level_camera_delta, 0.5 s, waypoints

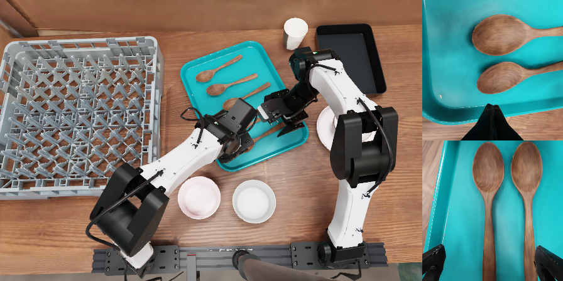R 156 821 345, -42 88 -22, -50 -2 87, 73. L 51 823 273, 27 94 19, 83 -33 46, 0. Camera 891, -3 94 34, 100 3 0

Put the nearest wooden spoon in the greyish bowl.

R501511493496497499499 L499508500498499500501
